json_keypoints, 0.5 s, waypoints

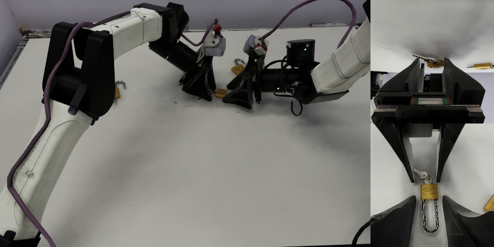R 435 -91 19, 32 91 -25, 94 -33 1, 42. L 444 -44 19, -24 -80 -55, 96 -29 0, 42. Camera -106 24 535, 65 0 -76, -2 -100 -2
{"right": {"points": [397.0, -200.8, 48.4, 405.9, -80.9, 18.4, 464.9, -101.4, 18.7]}, "left": {"points": [473.6, 51.9, 84.9, 473.8, -52.9, 18.8, 414.9, -35.1, 19.1]}}

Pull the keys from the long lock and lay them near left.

{"right": {"points": [396.9, -201.6, 48.5, 420.3, -86.6, 18.7, 450.3, -97.0, 18.9]}, "left": {"points": [481.2, 48.0, 83.3, 478.5, -56.4, 17.7, 424.6, -39.7, 17.7]}}
